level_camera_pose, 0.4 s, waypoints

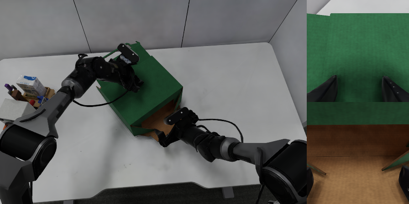R 51 784 315, -49 63 60, 78 1 63, 98. L -65 708 453, 47 80 37, 63 0 -78, 50. Camera 845, 0 89 45, 100 0 0
R513696329451563560578501563098 L484677363547580537563500422050

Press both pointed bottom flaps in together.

R507699335451563560578500563100 L484678364546581536562499422050
